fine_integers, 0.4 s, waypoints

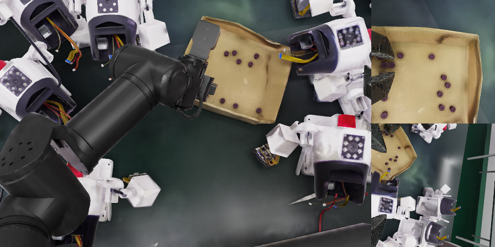R 378 -329 356, 78 22 -58, 28 -96 1, 95. L 470 -44 44, 28 -21 -94, -51 -86 3, 23. Camera 169 44 996, 21 -4 -98, -16 -99 0
37764,-32894,35646,-26613,-3967,-13748,9460,47029,-4445,4443,28673,-7846,5016,2308

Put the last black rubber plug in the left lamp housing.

37764,-32894,35646,-26613,-3967,-13748,9460,47120,-4601,1761,28715,-7736,5045,1820
